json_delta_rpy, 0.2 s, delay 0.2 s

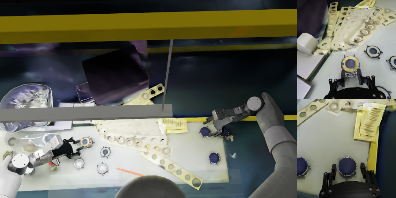R 404 -290 42, -17 68 -72, 97 23 0, 57. L 351 328 55, 40 -74 -54, -88 -48 0, 29. Camera 79 12 1181, 40 -2 -92, -5 -100 0

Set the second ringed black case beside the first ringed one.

{"right": {"position": {"x": 0.7, "y": -0.8, "z": 0.9}, "rotation": {"roll": -0.3, "pitch": -0.1, "yaw": 0.2}}, "left": {"position": {"x": 0.8, "y": 15.7, "z": -2.2}, "rotation": {"roll": 0.1, "pitch": -0.1, "yaw": 1.5}, "grip": 0.30}}
